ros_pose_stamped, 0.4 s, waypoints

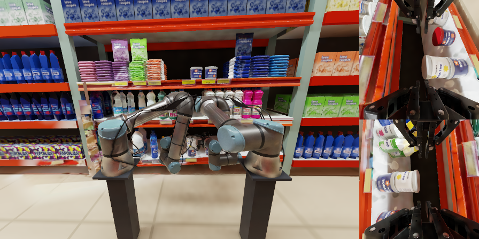R 475 -127 -157, 96 15 -22, 23 -5 97, 16. L 508 25 -154, 89 -40 -23, -22 5 -97, 15. Camera -559 14 277, 97 4 -25, 4 -100 -2
right_pose: {position: {x: 0.4753, y: -0.1270, z: -0.1567}, orientation: {x: 0.530, y: 0.571, z: 0.494, w: 0.386}}
right_gripper: {position: 0.0158}
left_pose: {position: {x: 0.5080, y: 0.0252, z: -0.1539}, orientation: {x: -0.440, y: 0.647, z: -0.529, w: 0.328}}
left_gripper: {position: 0.0149}

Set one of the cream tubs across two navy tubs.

right_pose: {position: {x: 0.4891, y: -0.1067, z: -0.1966}, orientation: {x: 0.521, y: 0.571, z: 0.510, w: 0.377}}
right_gripper: {position: 0.0151}
left_pose: {position: {x: 0.5324, y: 0.0372, z: -0.1927}, orientation: {x: -0.418, y: 0.658, z: -0.537, w: 0.322}}
left_gripper: {position: 0.0155}
